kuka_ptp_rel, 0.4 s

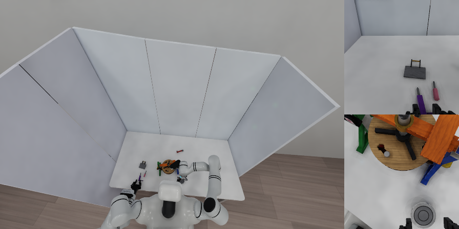R joints 67 91 -156 -97 -111 -71 -127, 241 -99 74, 0 0 -100, 55 -84 0, 62. L joints 34 -97 139 78 134 -33 198, 227 297 36, 86 -7 -51, -8 -100 0, 28. Camera -51 -41 1334, 63 2 -77, 2 -100 -2

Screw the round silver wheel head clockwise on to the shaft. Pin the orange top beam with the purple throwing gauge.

R: PTP_REL {A1 -1.83, A2 2.53, A3 -1.77, A4 3.51, A5 -2.37, A6 2.10, A7 -1.30}
R: GRIP(62.0)
L: PTP_REL {A1 -3.27, A2 -2.37, A3 -1.37, A4 -2.75, A5 -0.79, A6 1.58, A7 0.22}
L: GRIP(27.6)
